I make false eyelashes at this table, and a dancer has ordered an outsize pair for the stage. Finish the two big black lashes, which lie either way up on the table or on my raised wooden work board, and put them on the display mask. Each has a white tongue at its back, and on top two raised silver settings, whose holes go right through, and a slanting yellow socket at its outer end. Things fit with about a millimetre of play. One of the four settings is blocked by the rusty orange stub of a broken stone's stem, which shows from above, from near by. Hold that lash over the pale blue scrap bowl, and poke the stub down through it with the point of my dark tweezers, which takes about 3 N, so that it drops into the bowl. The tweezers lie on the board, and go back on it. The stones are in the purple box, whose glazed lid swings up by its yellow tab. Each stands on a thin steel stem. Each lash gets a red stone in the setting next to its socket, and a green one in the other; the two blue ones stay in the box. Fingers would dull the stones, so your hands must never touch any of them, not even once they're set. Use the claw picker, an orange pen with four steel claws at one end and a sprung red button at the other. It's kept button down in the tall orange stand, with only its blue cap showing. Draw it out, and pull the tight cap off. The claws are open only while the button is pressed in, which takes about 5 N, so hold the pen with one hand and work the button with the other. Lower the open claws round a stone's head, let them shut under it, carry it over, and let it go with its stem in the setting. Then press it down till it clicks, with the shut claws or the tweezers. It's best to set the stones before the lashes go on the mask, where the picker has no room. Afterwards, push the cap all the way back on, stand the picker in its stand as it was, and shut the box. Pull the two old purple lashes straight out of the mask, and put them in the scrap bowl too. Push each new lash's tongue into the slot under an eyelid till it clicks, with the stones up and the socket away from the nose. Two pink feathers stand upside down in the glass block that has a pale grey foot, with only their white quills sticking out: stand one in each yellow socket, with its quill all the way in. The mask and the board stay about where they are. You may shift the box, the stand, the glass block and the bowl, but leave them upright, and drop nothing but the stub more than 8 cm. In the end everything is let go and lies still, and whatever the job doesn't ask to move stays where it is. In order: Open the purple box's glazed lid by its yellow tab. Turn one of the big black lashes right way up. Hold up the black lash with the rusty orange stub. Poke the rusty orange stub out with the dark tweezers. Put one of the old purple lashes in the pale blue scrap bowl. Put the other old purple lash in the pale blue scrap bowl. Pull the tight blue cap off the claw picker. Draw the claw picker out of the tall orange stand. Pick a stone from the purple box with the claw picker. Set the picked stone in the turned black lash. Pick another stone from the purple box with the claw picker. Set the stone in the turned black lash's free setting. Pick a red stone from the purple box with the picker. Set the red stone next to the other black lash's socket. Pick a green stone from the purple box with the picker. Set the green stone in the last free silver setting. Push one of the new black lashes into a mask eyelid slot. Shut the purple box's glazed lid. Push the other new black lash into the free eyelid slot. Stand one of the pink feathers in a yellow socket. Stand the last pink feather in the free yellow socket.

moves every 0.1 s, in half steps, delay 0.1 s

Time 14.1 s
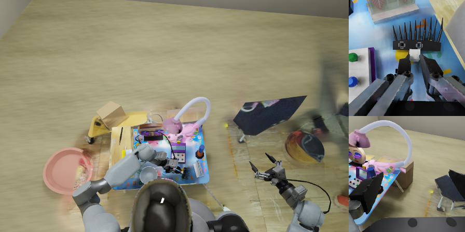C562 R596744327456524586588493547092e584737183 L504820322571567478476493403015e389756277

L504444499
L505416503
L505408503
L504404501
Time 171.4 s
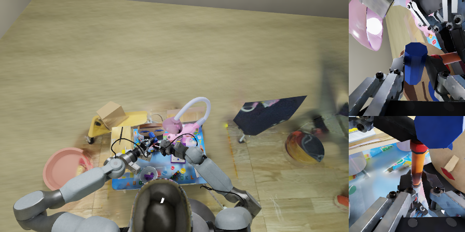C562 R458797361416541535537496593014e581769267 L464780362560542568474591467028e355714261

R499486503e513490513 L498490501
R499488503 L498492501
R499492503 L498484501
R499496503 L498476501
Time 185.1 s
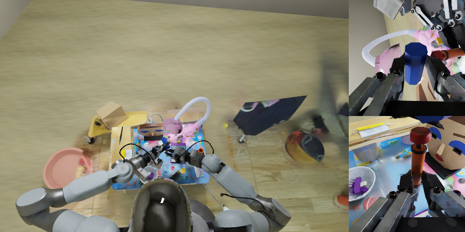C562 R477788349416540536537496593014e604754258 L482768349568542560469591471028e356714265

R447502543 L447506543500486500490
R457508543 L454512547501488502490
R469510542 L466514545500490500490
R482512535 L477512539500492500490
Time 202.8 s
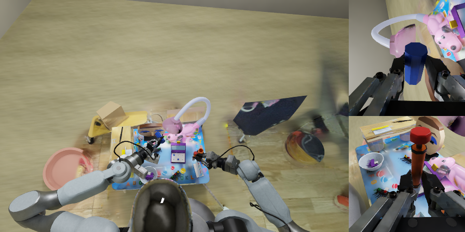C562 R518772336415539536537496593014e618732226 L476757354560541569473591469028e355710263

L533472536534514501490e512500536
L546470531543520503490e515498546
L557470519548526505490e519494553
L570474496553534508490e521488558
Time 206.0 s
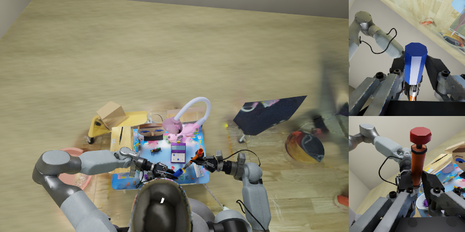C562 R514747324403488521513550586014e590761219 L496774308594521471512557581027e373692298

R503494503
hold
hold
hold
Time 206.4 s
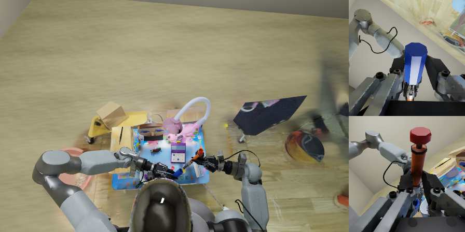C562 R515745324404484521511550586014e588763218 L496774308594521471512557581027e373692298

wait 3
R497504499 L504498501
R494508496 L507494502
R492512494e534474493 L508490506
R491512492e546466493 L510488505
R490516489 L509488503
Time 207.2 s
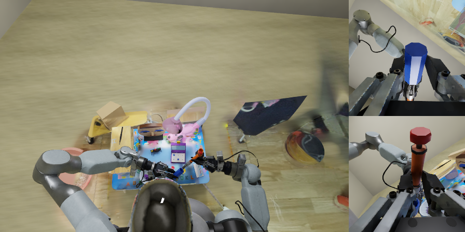C562 R514746324404483522511550586014e590761218 L497773309593521471512557581027e374691299

R486514490 L509488503
R486514490e531474498 L513486506
R484516489e541466497 L515484506
R485518486 L515484506
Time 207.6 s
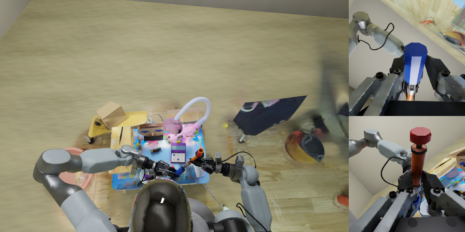C562 R512749323404483522511550586014e595757217 L498771310593521471512557581027e374690299

R488512489 L514484504
R491508492e522480503 L511488503
R492506494e527476504 L507490502
R493510492 L506494500
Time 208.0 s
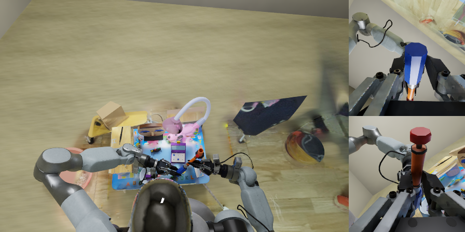C562 R510751322404484522511550586014e599753216 L500769311593521471512557582027e375689300

R493506492 L507492502
R494506494 L507492502
R492506494e511488503 L507492502
R491508492e513488502 L507492502
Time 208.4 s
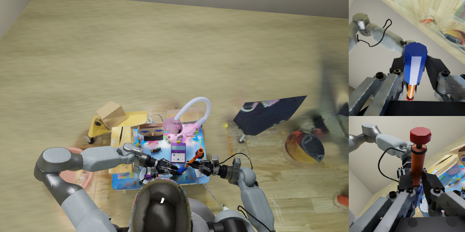C562 R509752321404484522511550586014e600752217 L501768312593521471512557581027e375689300

R491510490 L509490501
R493506492 L511486503
R496504493 L511486503
R496502495 L507490502
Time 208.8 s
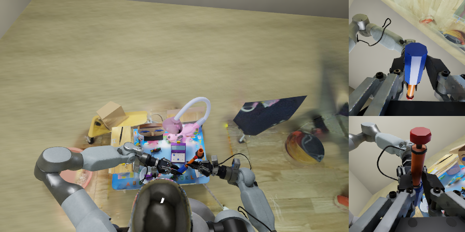C562 R509753321404484522511550586014e602751217 L502767312593522471512557581028e376689301

R496502495 L504492501
R496502495 L504494501
R496502495 L504494501
R496502495 L504494501
R496502495 L504494501
R497500497 L504494501
R497500497 L504494501
R497500497 L504494501
R497500497 L504494501
R497500497 L504494501
R497500497 L504494501
R497502497 L504494501
R497502497 L504494501
R497500497 L504494501
R499500496 L502496499
R499498496 L501496497
R499498496497498499521 L501496497
R499498498497498499521
R500498500500500500518
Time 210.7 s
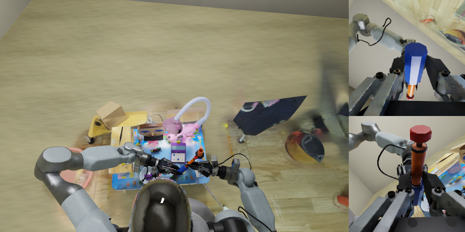C562 R508753320404485521511551585021e602750217 L502767312593521471512557581028e376689301

R503500503500502500507
R503500503
R502498506
R502498506
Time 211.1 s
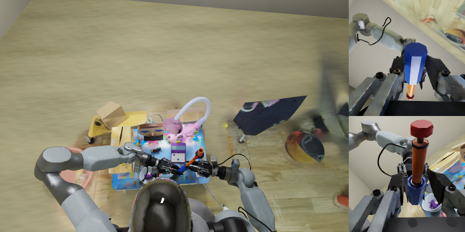C562 R508753320403485521511551585034e602750216 L502767312593521471512557581028e376689301

R504498505
R521500501
R535502497
R532504502
R528504501502502499540
R526502502502500499540e517482501
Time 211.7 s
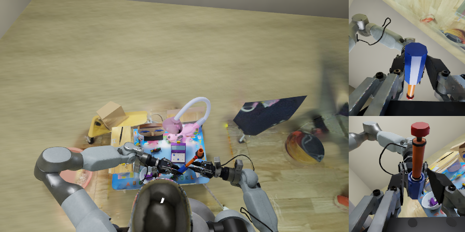C562 R512753318403484521510551585039e603748215 L502766312593521471512557581028e376689301

R526504502500502500538e518480503
R521502501500502500519
R518502503500502500508
R516500505
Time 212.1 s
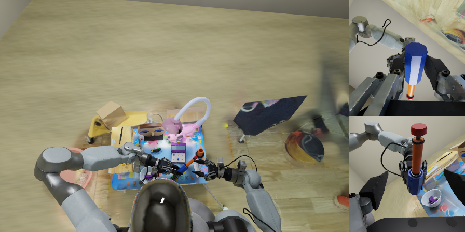C562 R516753318403484521510551586081e606745215 L502767312593521471512557581028e376689301

R516502503
R516502503e514484504
R516500503e516480505
R511502503
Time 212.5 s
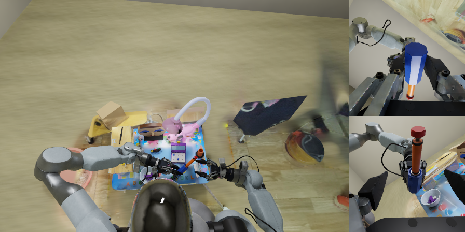C562 R518753317404484521510550586082e607744215 L502767312593521471512557581028e376689301

R508502504
R506500506
R506500506
R504498507
R504498505
R504498505
R504498505
R504498505
R504498505
R504500505
R503500503
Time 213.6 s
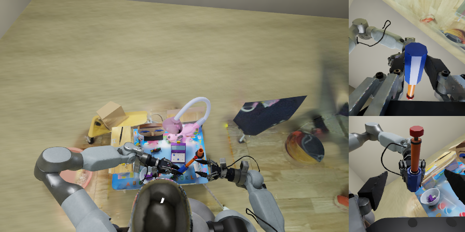C562 R519754317404484521510551586082e608742215 L502767312593521471512557581028e376689301

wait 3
R520500498e512484498
R561498486497502499500e535442493
R602494477e556398492
R614488475e563378505
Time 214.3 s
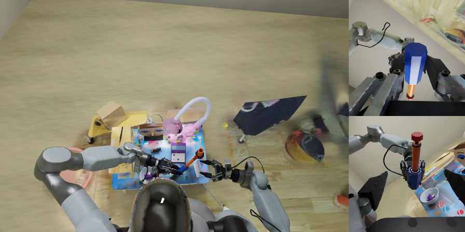C562 R527752316404483522511551586082e612735215 L502767312593521471512557581028e376689301

R595486481499498496500e554388518
R558490490e534426520
R524498496e514468510
R506502498
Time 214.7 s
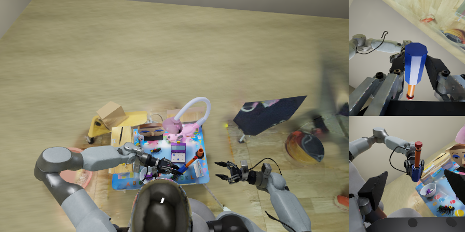C562 R543749313404485521511551586082e621716217 L502767312593521471512557581028e376689301

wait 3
L503498501e501502502
L508492504497498497490e501504502
L517482507493494492490e503508503
L527472510490492489490e504512505
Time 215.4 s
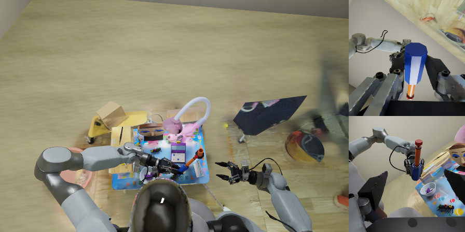C562 R543749313403485521511551585082e622715217 L503766313594519473512558581028e376689301

L535462512487492487490e506514506
L541452516485490486490e507518508
L544448519480486483490e507520508
L546442525477484480490e509524510
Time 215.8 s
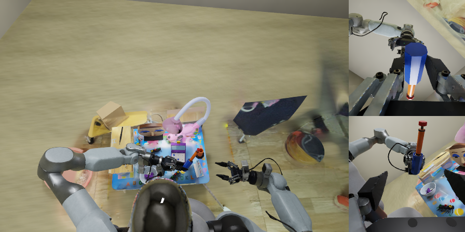C562 R543749313403485521511551585082e622715217 L510758317598507479511565575028e377692302

L547438529474484479490e511530509
L545434536472482478490e511532509
L543434541468482475490e514534510
L540434546466480473490e514538510
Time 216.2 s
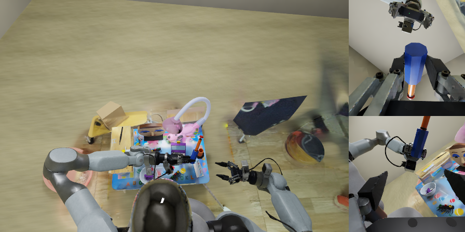C562 R543749313403485521511551585082e622715217 L519746324599489494512577562028e378698303

L534436552464480474490e513538508
L529440556460480475490e513540506
L522448562458480474490e515542506
L518456561455480473490e516544505
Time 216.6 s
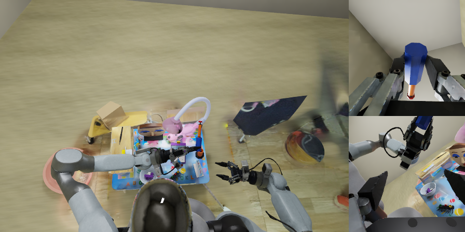C562 R543749313403485521511551585082e622715217 L525734336595472516519589541028e381706304

L512468563453480473490e516546503
L508478563450480474490e517546501
L503490562448480475490e516546499
L504500556448482475490e518546496
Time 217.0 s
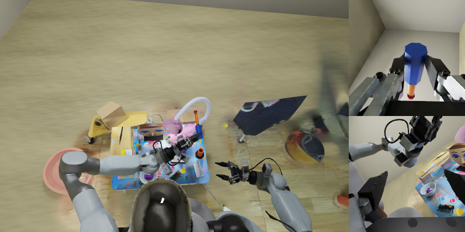C562 R543749313403485521511551585082e622715217 L526729350584466542532594511028e384715304

L502512552448484475490e518548496
L502522546446486478490e516546492
L502530537446488478490e516546491
L503536528446490478490e516544491
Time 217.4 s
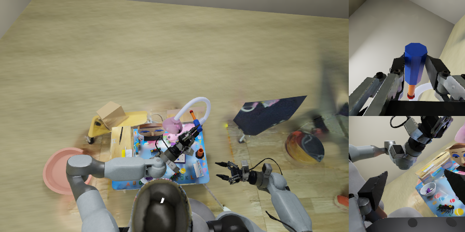C562 R543749313403485521511551585082e622715217 L526734360572475565547586479028e387724303

L506544519446492478490e517544488
L509548510446492478490e517544488
L513550500447494480490e517542488
L514546491451496480490e517540486
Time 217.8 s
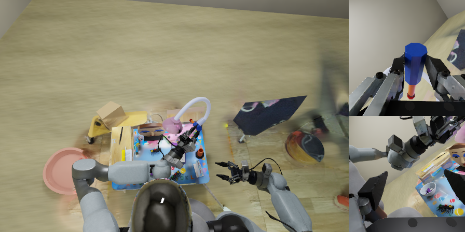C562 R543749313403485521511551585082e622715217 L527744364565494576561563452028e390733301

L517544486454498481490e516538484
L520544479455498483490e516536484
L521536474458498482490e517532486
L522530472463500483490e515530487
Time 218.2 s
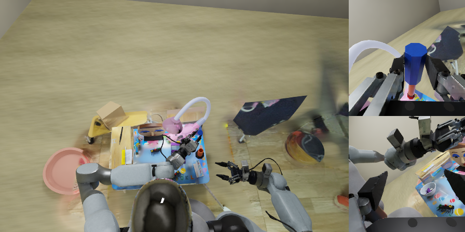C562 R543749313403485521511551585082e622715217 L530755361563514576569535437028e393740298

L520526472465500484490e512526486
L520522470468502485490e511524488
L520516472473502488490e511520488
L518512477478502490490e510518491
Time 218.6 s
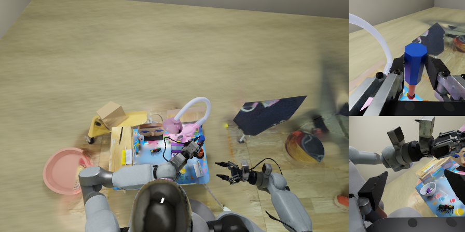C562 R543749313403485521511551585082e622715217 L533761355566526571571511430028e395745295

L517506480482502491490e508514493
L511502484487500494490e506510494
L508498491494500496490e506506498
L505494496e502502499
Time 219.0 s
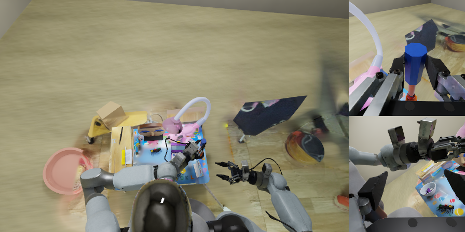C562 R543749313403485521511551585082e622715217 L535763351567531567571500429028e396748293

L504496501
L503496501
L503496501
L503496501
L503496501
L503496501
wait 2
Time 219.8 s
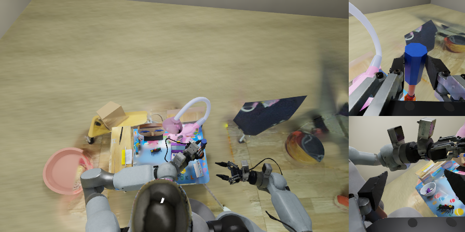C562 R543749313403485521511551585082e622715217 L536762351568531567571500429028e396748293

hold
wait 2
L500516500
L498532501
L498538501
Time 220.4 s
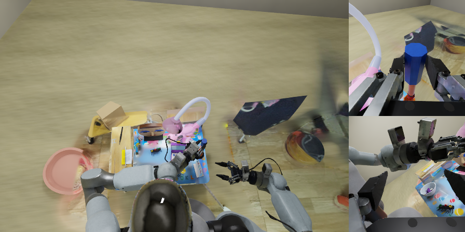C562 R543749313403485521511551585082e622715217 L536763351568530567570499429028e396749293

L496532501
L496530501
L496534499
L496556499
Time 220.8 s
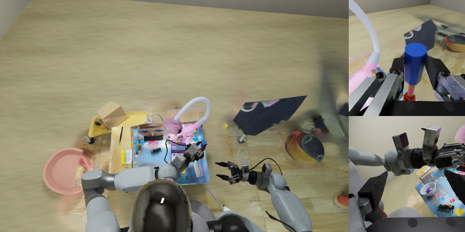C562 R543749313403485521511551585082e622715217 L536769351568530567570499429028e396750291

L496574499
L496558499
L496546501
L499538503
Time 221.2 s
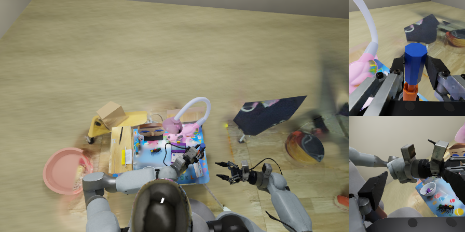C562 R543749313403485521511551585082e622715217 L536780351568530567571499429028e396752289

L497544499
L497532499
L499518498
L501514497
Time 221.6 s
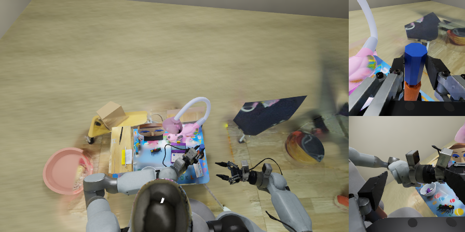C562 R543749313403485521511551585082e622715217 L536786352568530567571499429028e397753288

L501506497500500500516
L501504497500500500516
L499502498500500500514
L499502498501500502507
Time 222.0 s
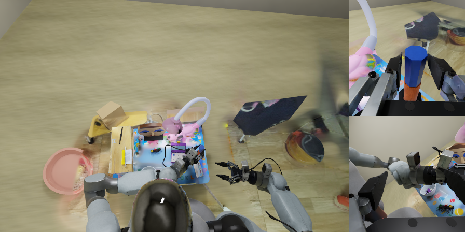C562 R543749313403485521511551585082e622715217 L536787351568530567571499429039e397754288

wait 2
L499504498
L499504498
L490474489
L480446477
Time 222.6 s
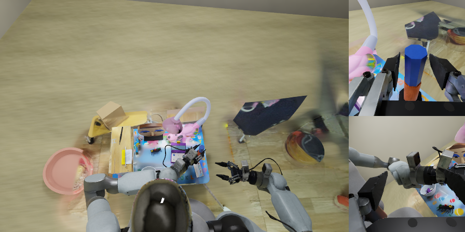C562 R543749313403485521511551585082e622715217 L535787351567531567571499429043e396753288

L472414473499502498538
L471404470499502498538
L482436483502500499529
L497476490502500499512
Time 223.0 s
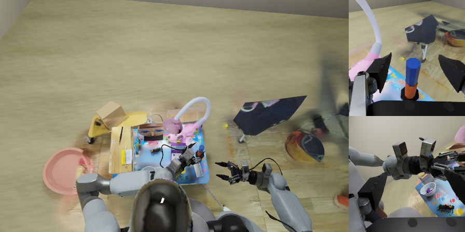C562 R543749313403485521511551585082e622715217 L530772346568531567571499429073e391749287

hold
hold
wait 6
L498502501e497494503
L494506502493496498500e497482516
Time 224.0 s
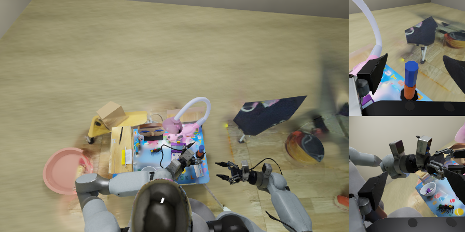C562 R543749313403485521511551585082e622715217 L530771346567531567571499429080e390748288

L484514508487492498500e494466532
L471522514483486499500e493448542
L452538520480478502500e492434551
L430552523477474506500e492424553
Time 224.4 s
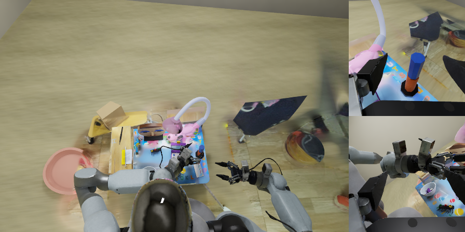C562 R543749313403485521511551585082e622715217 L525775347562538569577491437080e389741294

L405564525474468511500e491414549
L377568530474462517500e492412545
L361566527475458521500e494412540
L356556522478458524500e495418531
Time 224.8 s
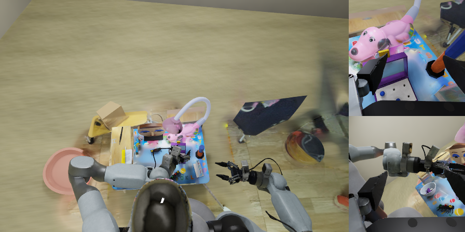C562 R543749313403485521511551585082e622715217 L504789352539557572591488461080e387724304

L365542513484462522500e497428522
L391526508489470516500e497444516
L432514503493482511500e498464507
L474500504499492504500e499486503
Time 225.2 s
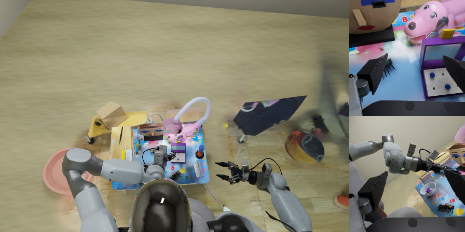C562 R543749313403485521511551585082e622715217 L480798355512569571599498486080e387712308

L494498502
hold
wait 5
L495506504497496499500e501496502
L477524507489484499500e509488510
